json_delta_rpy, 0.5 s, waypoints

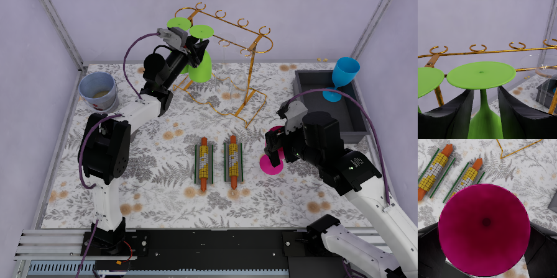R 229 -174 230, 71 41 -57, 50 -86 0, 78. L 546 43 319, 73 -59 34, -62 -79 -3, 30. Camera -173 11 945, 50 1 -86, 1 -100 -1

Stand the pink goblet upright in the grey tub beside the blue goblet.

{"right": {"position": {"x": 54.3, "y": -37.3, "z": 29.6}, "rotation": {"roll": 0.0, "pitch": 0.2, "yaw": -8.4}, "grip": 0.66}, "left": {"position": {"x": -4.2, "y": 5.4, "z": -3.8}, "rotation": {"roll": 0.5, "pitch": 0.2, "yaw": 0.7}}}
